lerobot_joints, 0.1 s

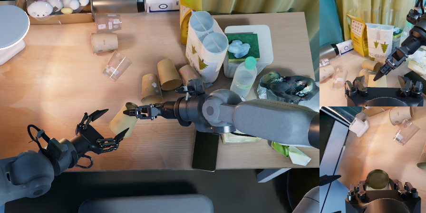R joints 31 46 -104 98 135 -10 -12, 467 13 165, 19 78 -60, 31 -63 -71, 55. L joints -32 -28 102 -125 -77 -2 -22, 422 52 234, 59 -63 -51, -71 -70 4, 80. Camera 111 -51 1336, 30 -1 -95, -4 -100 0
{"right_j1.pos": 31.4, "right_j2.pos": 45.9, "right_j3.pos": -103.6, "right_j4.pos": 98.0, "right_j5.pos": 135.5, "right_j6.pos": -9.9, "right_j7.pos": -11.7, "right_grip.pos": 62, "left_j1.pos": -31.6, "left_j2.pos": -28.1, "left_j3.pos": 102.3, "left_j4.pos": -125.5, "left_j5.pos": -77.2, "left_j6.pos": -2.4, "left_j7.pos": -21.5, "left_grip.pos": 89}

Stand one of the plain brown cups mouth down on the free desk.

{"right_j1.pos": 30.4, "right_j2.pos": 47.1, "right_j3.pos": -104.1, "right_j4.pos": 99.2, "right_j5.pos": 133.9, "right_j6.pos": -6.8, "right_j7.pos": -9.3, "right_grip.pos": 55, "left_j1.pos": -32.6, "left_j2.pos": -26.4, "left_j3.pos": 102.2, "left_j4.pos": -125.8, "left_j5.pos": -79.4, "left_j6.pos": -1.2, "left_j7.pos": -20.0, "left_grip.pos": 90}
